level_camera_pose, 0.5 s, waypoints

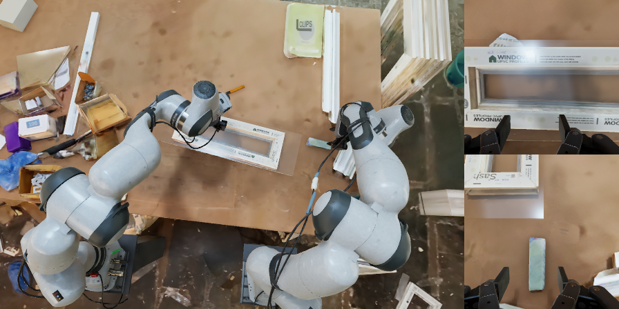R 434 1119 350, -35 93 9, 27 1 96, 64. L -85 1110 388, -1 100 0, 96 1 -27, 64. Camera 1253, 1 97 24, 100 -1 0
R608780338465593509527501596064 L479778347499600500596501473064

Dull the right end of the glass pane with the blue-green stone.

done
